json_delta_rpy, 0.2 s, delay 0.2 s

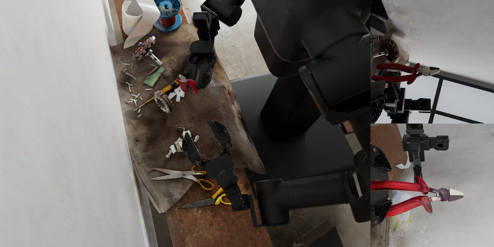R 190 -59 189, 44 90 -1, 88 -43 -20, 15. L 228 99 210, 22 -97 9, -95 -20 24, 65. Camera 357 449 1043, -10 -41 -91, -97 25 0

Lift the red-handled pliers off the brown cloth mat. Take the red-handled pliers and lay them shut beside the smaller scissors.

{"right": {"position": {"x": 6.4, "y": 21.7, "z": 6.9}, "rotation": {"roll": 5.1, "pitch": -2.4, "yaw": 8.4}, "grip": 0.00}, "left": {"position": {"x": 0.8, "y": -12.1, "z": 5.1}, "rotation": {"roll": -3.9, "pitch": -3.4, "yaw": -3.4}, "grip": 0.80}}
